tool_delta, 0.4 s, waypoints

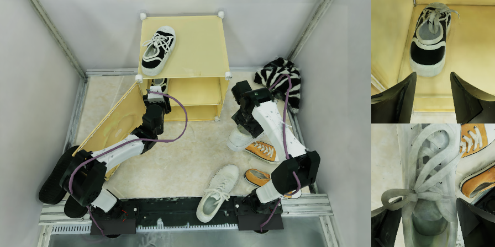R 256 802 401, 36 91 19, 64 -10 -76, 76. L -114 765 537, -2 6 100, 100 -5 3, 45. Camera 996, 0 88 47, 100 0 0

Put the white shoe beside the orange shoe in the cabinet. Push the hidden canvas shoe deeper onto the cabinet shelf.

R450499463518517491459 L495495437499489511501
